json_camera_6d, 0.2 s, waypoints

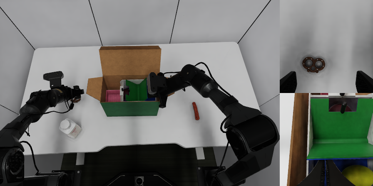R 40 9 782, -61 32 72, 0 -92 40, 0. L -307 -1 833, 3 -9 100, 99 -15 -4, 73. Camera 880, 0 -42 -91
{"right": {"position": [0.040, 0.009, 0.782], "rotation": [-0.790, -0.241, -0.564, -0.004, -0.918, 0.397], "gripper": 0.000}, "left": {"position": [-0.307, -0.001, 0.833], "rotation": [-0.155, -0.984, -0.089, 0.988, -0.152, -0.041], "gripper": 0.073}}

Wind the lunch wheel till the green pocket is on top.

{"right": {"position": [0.038, 0.011, 0.777], "rotation": [-0.789, -0.235, -0.568, -0.010, -0.919, 0.393], "gripper": 0.000}, "left": {"position": [-0.315, 0.000, 0.855], "rotation": [-0.091, -0.992, -0.088, 0.996, -0.089, -0.019], "gripper": 0.074}}
